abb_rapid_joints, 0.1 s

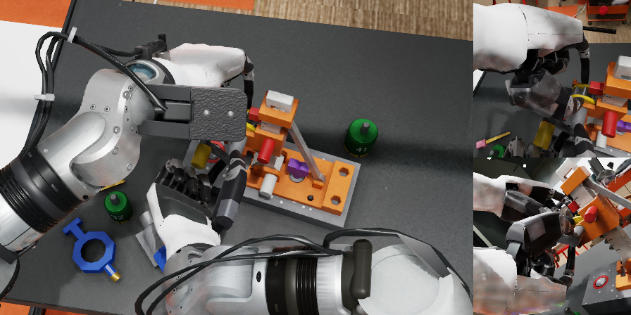R joints -83 -18 94 -2 -94 -35 55, 367 14 141, 96 -28 -7, 9 55 -83, 16, tips 10 87 181, 0 119 180, -11 82 116, -28 85 117, -46 87 119. L joints -70 34 -50 18 6 35 -34, 412 5 158, -7 -42 -90, -98 18 -1, 21, tips 6 -83 183, -4 -123 179, -16 -84 118, -33 -83 117, -51 -87 118. Camera 93 -33 765, 40 6 -91, 14 -99 0
T_ROB_R: MoveAbsJ [-83.1,-18.2,94.0,-1.8,-93.7,-35.4,55.2], vmax, fine, tool0;
T_ROB_R: g_MoveTo 15.6;
T_ROB_R: Set_thumb [10.4,87.4,181.5];
T_ROB_R: Set_index [-0.2,118.9,180.3];
T_ROB_R: Set_middle [-10.7,82.2,116.2];
T_ROB_R: Set_ring [-28.1,84.6,116.9];
T_ROB_R: Set_little [-46.0,86.9,118.8];
T_ROB_L: MoveAbsJ [-70.1,33.6,-49.5,17.8,6.0,34.5,-34.5], vmax, fine, tool0;
T_ROB_L: g_MoveTo 20.7;
T_ROB_L: Set_thumb [5.8,-83.5,182.9];
T_ROB_L: Set_index [-4.1,-122.5,179.3];
T_ROB_L: Set_middle [-15.7,-83.5,118.1];
T_ROB_L: Set_ring [-33.0,-83.1,116.6];
T_ROB_L: Set_little [-50.8,-86.7,117.7];

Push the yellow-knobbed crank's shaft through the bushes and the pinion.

T_ROB_R: MoveAbsJ [-83.1,-18.2,94.2,-1.5,-93.9,-35.2,55.5], vmax, fine, tool0;
T_ROB_R: g_MoveTo 0.0;
T_ROB_R: Set_thumb [10.4,86.9,181.6];
T_ROB_R: Set_index [-0.2,118.8,180.3];
T_ROB_L: g_MoveTo 0.0;
T_ROB_L: Set_thumb [5.9,-82.9,183.1];
T_ROB_L: Set_index [-4.1,-122.0,179.1];
T_ROB_L: Set_middle [-15.6,-83.6,117.9];
